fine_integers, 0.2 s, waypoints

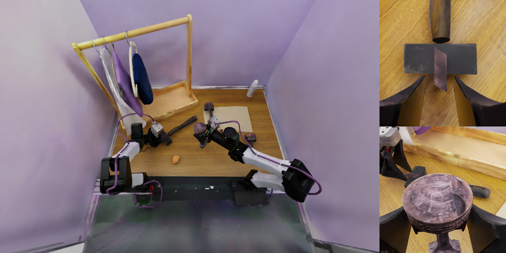R 260 -18 208, 61 78 -12, 79 -62 -2, 70. L 284 227 52, 51 -63 -58, -77 -63 1, 41. Camera -143 40 976, 49 0 -87, -1 -100 0
26005,-1792,20795,-17968,-8493,-15747,7042,28394,22710,5250,22505,-10586,11487,4054

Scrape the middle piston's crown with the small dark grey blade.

25041,-1065,24329,-16407,-8205,-16657,3010,28352,22784,5282,22535,-10658,11435,4034
